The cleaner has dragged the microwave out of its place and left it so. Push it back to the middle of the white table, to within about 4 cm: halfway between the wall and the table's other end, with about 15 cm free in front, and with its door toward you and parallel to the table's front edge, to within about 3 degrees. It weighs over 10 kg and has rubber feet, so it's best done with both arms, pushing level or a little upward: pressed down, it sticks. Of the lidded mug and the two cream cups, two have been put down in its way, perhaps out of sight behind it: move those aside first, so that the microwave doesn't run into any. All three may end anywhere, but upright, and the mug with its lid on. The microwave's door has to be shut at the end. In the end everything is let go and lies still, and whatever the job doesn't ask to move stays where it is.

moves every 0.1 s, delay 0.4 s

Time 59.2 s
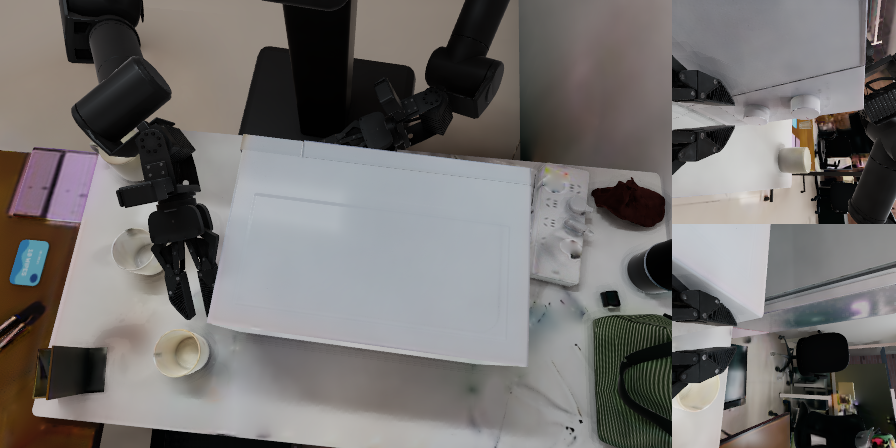C574 R448676264518535408402512486027e403666398 L488705338409530472475512596026e578649425

R525483497498494496500e501499491 L504480469493494502500e501504493
R522483497498495496500 L503482472494495501500
R526482498497494495500e501499491 L504480470494494502500e499504495
R522484497497495496500e499498491 L503481473494494502500
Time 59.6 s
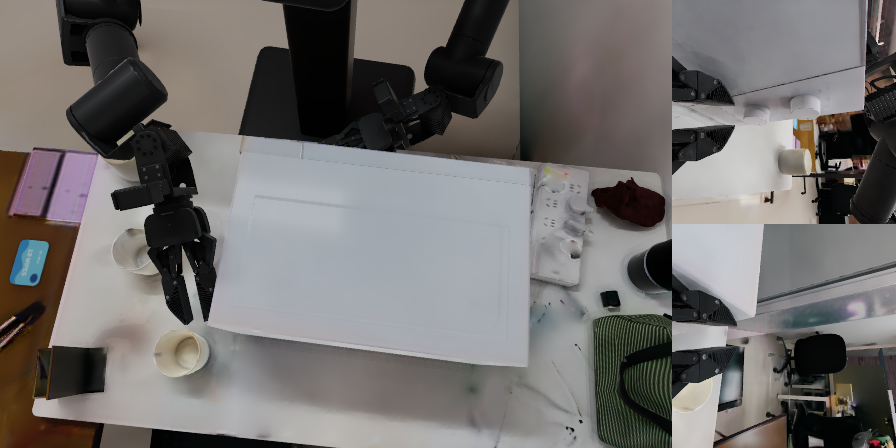C574 R449674262519535408402512484026e402666395 L488705337409530471473512596026e578649425

R521485498498495496500 L504479467493492502500e501504494
R523485499498494496500 L503483474495494501500e503503494
R521485500498494496500 L505480464493493501500e503505491
R526484500498493495500e501499493 L504480465493493501500e502505491
